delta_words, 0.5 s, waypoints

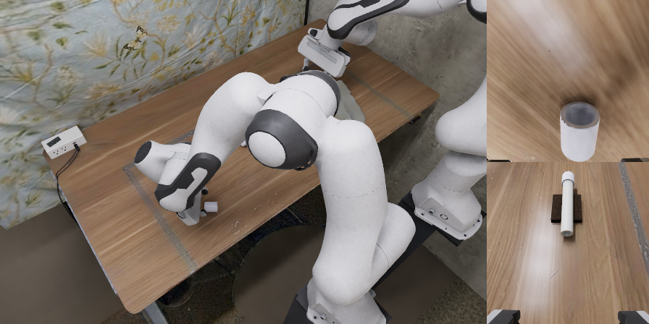R 264 862 1040, -38 87 -31, -63 0 78, 60. L -120 965 548, 48 88 -2, 0 3 100, 65. Camera 1035, 0 81 59, 100 0 0

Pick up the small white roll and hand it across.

R near 1 close 1 L right 2 down 44 away 9 tipaway 1 tipright 2 open 1
